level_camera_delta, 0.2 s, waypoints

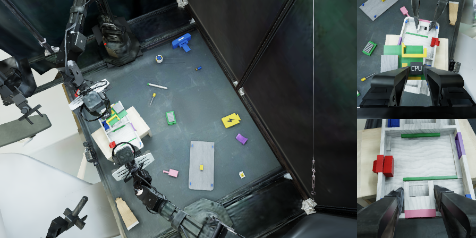R -196 880 157, -42 52 74, 87 0 49, 33. L -265 801 272, 34 84 -43, -76 -3 -65, 22. Camera 1037, 0 95 30, 100 0 0

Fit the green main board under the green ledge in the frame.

R500500500500500500467 L504503472496512497478
